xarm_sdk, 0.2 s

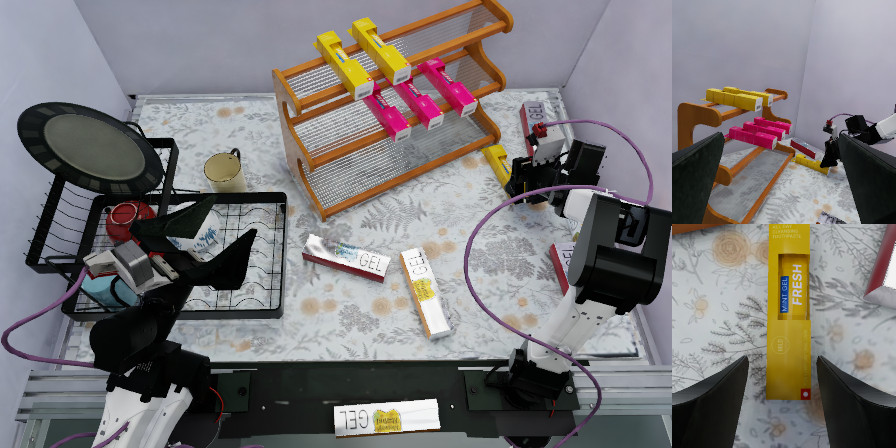R 437 -374 48, 78 25 -58, 29 -96 -3, 56. L 168 187 362, 64 -51 58, -69 -71 13, 91. Camera -183 23 941, 50 1 -86, -1 -100 -2
right.set_servo_cartesian([437.2, -374.1, 48.3, -177.2, -54.7, 14.4])
right.set_gripper_position(520)
left.set_servo_cartesian([168.3, 187.3, 362.2, 12.8, -53.6, 125.7])
left.set_gripper_position(850)

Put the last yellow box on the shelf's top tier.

right.set_servo_cartesian([444.0, -376.6, 41.1, -178.7, -56.0, 15.3])
right.set_gripper_position(522)
left.set_servo_cartesian([168.3, 187.4, 362.3, 12.8, -53.6, 125.8])
